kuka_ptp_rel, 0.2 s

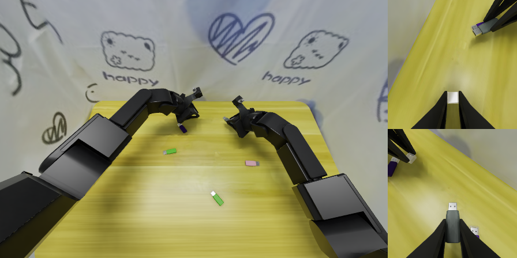R joints -12 17 17 -83 -18 30 44, 566 -117 61, 52 49 -70, 70 -72 2, 18. L joints 34 -15 -38 61 23 -49 -36, 596 23 61, 20 -66 -73, -96 -29 0, 15. Torso joints 40. Base. Camera 218 24 593, 50 1 -87, 2 -100 0

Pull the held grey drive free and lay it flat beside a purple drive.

R: PTP_REL {A1 0.83, A2 -4.36, A3 -1.34, A4 -0.14, A5 4.60, A6 -8.12, A7 0.10}
R: GRIP(0.0)
L: PTP_REL {A1 0.00, A2 -0.08, A3 0.26, A4 0.00, A5 0.02, A6 0.19, A7 -0.04}
L: GRIP(0.0)
